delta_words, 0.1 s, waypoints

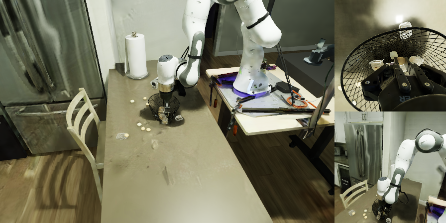R -7 778 967, 0 100 1, 11 1 -99, 22. Camera 823, 0 62 78, 100 0 0

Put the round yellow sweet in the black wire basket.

R left 2 down 2 away 1 ccw 1 close 22
